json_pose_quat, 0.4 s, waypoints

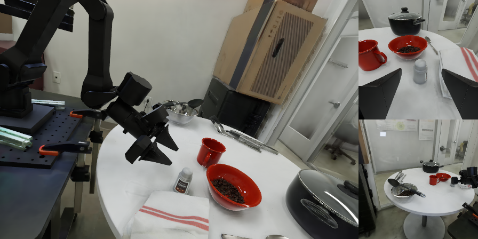R 415 -144 99, 84 -40 -37, -44 -90 0, 68. Camera 273 -514 359, 31 87 -37, 93 -21 29
{"arm": {"position": [0.415, -0.144, 0.099], "rotation": [0.124, 0.807, -0.187, 0.547], "gripper": 0.068}}

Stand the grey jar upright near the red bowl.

{"done": true}
